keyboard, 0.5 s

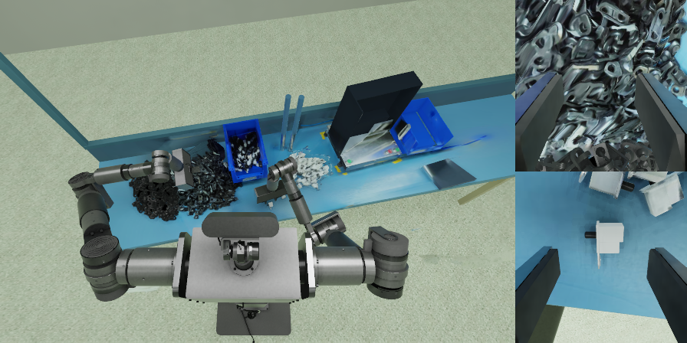R 52 1267 489, -1 100 1, 95 1 32, 44. L -291 1126 550, 17 96 20, 18 17 -97, 35. Camera 1332, -1 89 45, 100 1 0

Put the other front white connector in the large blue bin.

R> d1 f43 w3 q1 x1
